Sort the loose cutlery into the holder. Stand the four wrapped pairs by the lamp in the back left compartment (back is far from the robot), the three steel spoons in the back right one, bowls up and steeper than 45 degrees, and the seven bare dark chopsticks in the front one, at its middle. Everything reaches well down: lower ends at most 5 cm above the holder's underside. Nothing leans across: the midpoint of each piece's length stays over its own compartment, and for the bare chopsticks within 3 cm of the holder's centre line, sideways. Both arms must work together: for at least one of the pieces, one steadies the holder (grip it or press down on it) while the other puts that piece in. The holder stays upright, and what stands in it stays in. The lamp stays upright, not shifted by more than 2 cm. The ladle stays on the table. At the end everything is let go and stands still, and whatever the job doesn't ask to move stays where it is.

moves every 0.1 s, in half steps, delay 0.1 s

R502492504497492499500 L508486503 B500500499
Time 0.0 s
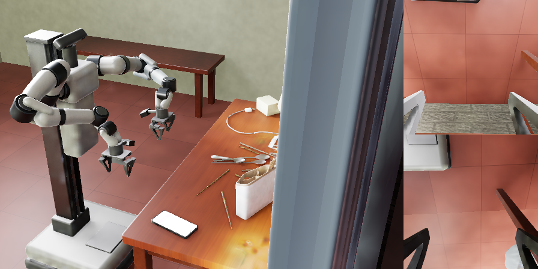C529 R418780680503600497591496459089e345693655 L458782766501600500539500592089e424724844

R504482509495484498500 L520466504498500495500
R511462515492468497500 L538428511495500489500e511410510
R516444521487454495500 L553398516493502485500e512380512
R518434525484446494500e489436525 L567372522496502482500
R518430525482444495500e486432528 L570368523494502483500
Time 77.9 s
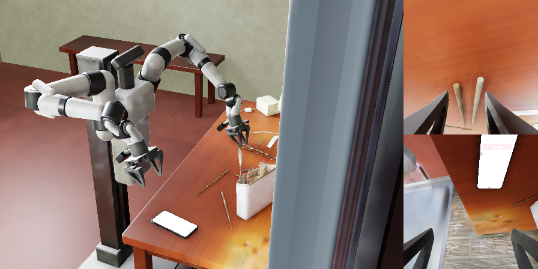C529 R462731595535590476557500582080e368671630 L549779735532591473565500576039e482681789

L497510503
L497512503
L496510502
L500500500500500500500
hold
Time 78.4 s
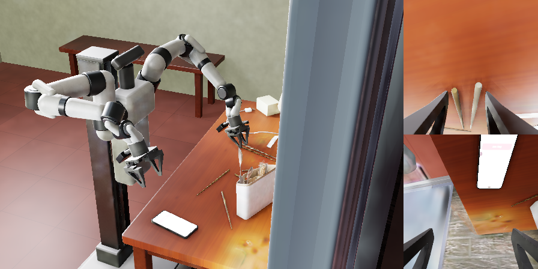C529 R462731595535590476557500582080e368671630 L549780736532591473564500577039e482681789

hold
hold
L500500500500500500460
L500500500500500500460
L501500502500500500475
L500500504500500500490
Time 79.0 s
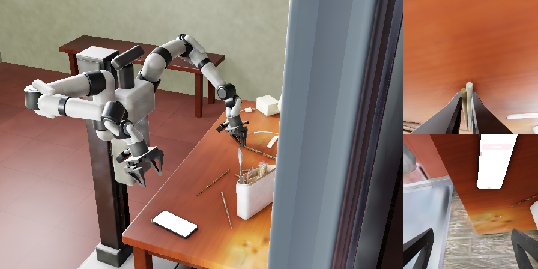C529 R462731595535590476557500582080e368671630 L549780735532591473565500576010e482681789

L499502503500500500490
L499500503500500500490
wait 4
L496484502
L495466502
L476432476494490511490
L459404448487480524490
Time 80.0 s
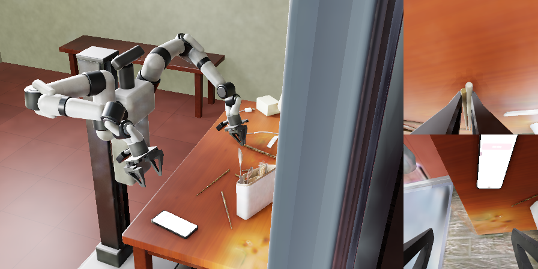C529 R462731595535590476557500582080e368671630 L547777736530591473563501577010e480680789

L453394416483474530490
L452396403481468535490
L450402395481468540490
L455400391478470539490
L466396397478470539490
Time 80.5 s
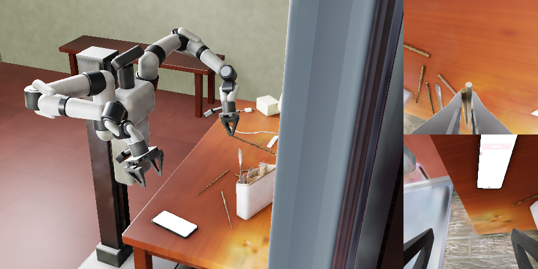C529 R462731595535590476557500582080e368671630 L533754715507593464532532589010e478674788

L471396401479468540490
L480394404481468540490
L486394405480468538490
L494394408478468539490e520500491
L495396412479468540490e522502490
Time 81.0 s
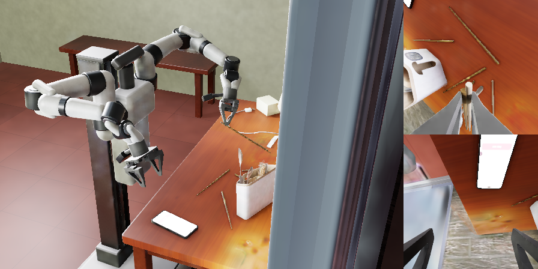C529 R462731595535590476557500582080e368671630 L527728691488583446487553584010e481671784

L495408421480470544490
L498416428480470544490
L512406429479468540490
L515400432479468540490
L518410437477468541490
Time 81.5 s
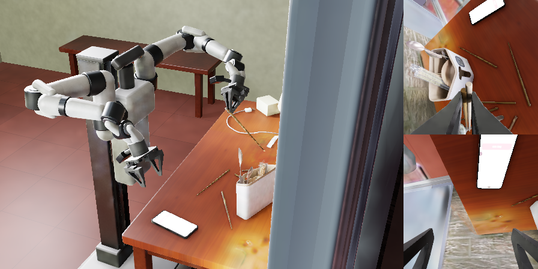C529 R462731595535590476557500582080e368671630 L530705672478565427442552563010e486671780

L522414442476468539490
L526426436478468539490
L524436427479470536490
L515458407482474532490
L514472395483476530490
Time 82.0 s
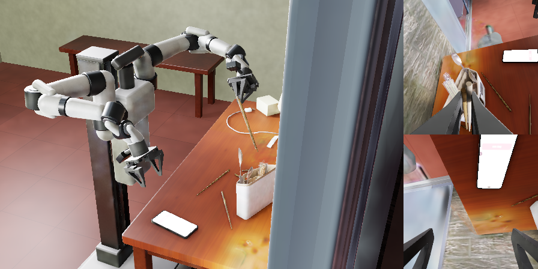C529 R462731595535590476557500582080e368671630 L537689657484543411411533532010e492671773

L507494394485482524490e560532438
L503512400488488521490e558540439
L501556440493494514491
L497584475497498508491
L499592494
